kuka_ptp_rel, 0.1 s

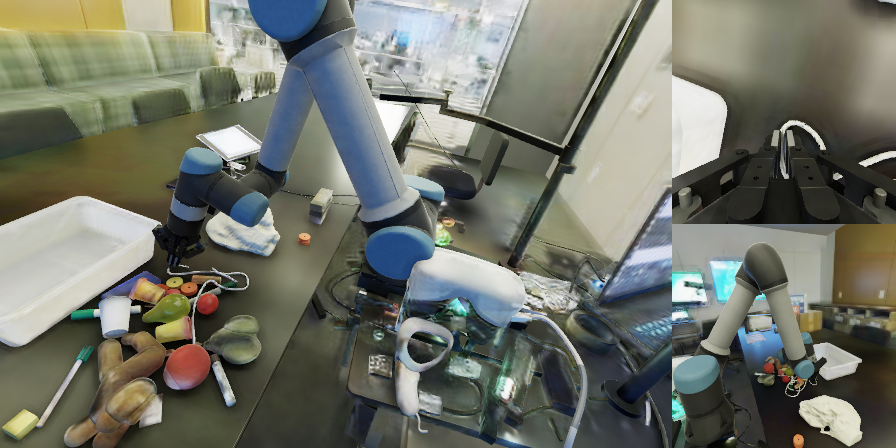R joints -182 -55 129 -181 -85 76, 523 135 33, 30 7 -95, -93 -21 -31, 4. Camera 39 666 592, 15 -84 -53, -95 -27 15

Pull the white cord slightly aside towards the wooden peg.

PTP_REL {A1 -1.43, A2 0.34, A3 0.69, A4 -1.99, A5 0.85, A6 -1.24}
GRIP(0.0)
